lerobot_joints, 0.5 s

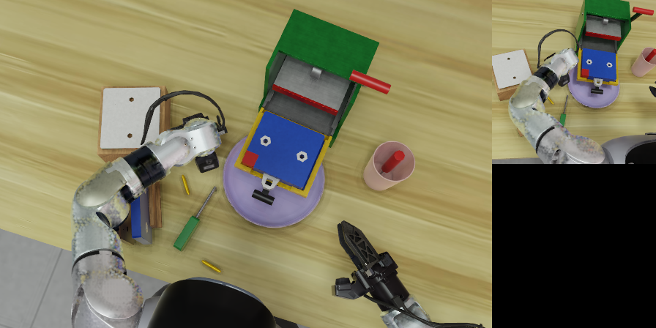R joints 17 -44 -12 -10 -51 -57 -9, 226 -131 182, 63 77 0, 0 0 -100, 28. L joints -53 39 -55 21 59 -11 -72, 353 177 41, 34 27 -90, 62 -79 0, 22. Camera 73 -18 978, 25 8 -97, 31 -95 0
{"right_j1.pos": 16.6, "right_j2.pos": -44.3, "right_j3.pos": -11.6, "right_j4.pos": -9.7, "right_j5.pos": -50.5, "right_j6.pos": -56.8, "right_j7.pos": -8.9, "right_grip.pos": 34, "left_j1.pos": -52.6, "left_j2.pos": 38.7, "left_j3.pos": -55.0, "left_j4.pos": 21.4, "left_j5.pos": 58.5, "left_j6.pos": -11.5, "left_j7.pos": -72.5, "left_grip.pos": 26}

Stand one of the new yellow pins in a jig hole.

{"right_j1.pos": 16.6, "right_j2.pos": -44.3, "right_j3.pos": -11.6, "right_j4.pos": -9.7, "right_j5.pos": -50.5, "right_j6.pos": -56.8, "right_j7.pos": -8.9, "right_grip.pos": 35, "left_j1.pos": -46.1, "left_j2.pos": 44.1, "left_j3.pos": -55.2, "left_j4.pos": -6.2, "left_j5.pos": 53.3, "left_j6.pos": 0.8, "left_j7.pos": -91.8, "left_grip.pos": 26}
